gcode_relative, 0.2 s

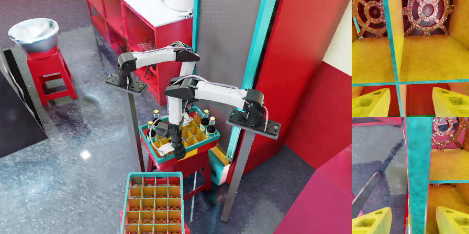R -28 23 -362, 1 -2 -100, 61 79 -1, 43. L 221 122 -371, 3 7 -100, -79 62 3, 41. Camera -816 -333 817, 63 29 -72, 42 -91 0

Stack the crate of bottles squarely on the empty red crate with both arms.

T1 G91 G1 X-0.1 Y-0.1 Z-5.5 A0.0 B0.0 C0.0 S42.6
T2 G91 G1 X0.2 Y0.2 Z-6.1 A0.0 B0.0 C0.0 S40.7
